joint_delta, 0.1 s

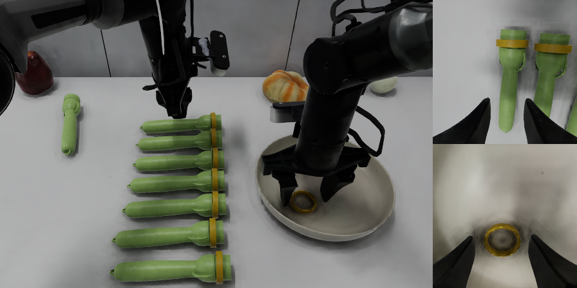R joints 27 119 -73 -1 51 21, 333 -148 27, -2 -1 -100, 11 -99 0, 53. L joints -30 142 -130 5 67 54, 490 49 73, 25 -5 -97, -97 -11 -24, 31. Camera 10 -10 429, 73 -1 -68, 0 -100 1

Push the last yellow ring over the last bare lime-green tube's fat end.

R499509499500500500499 L524456568501480404501
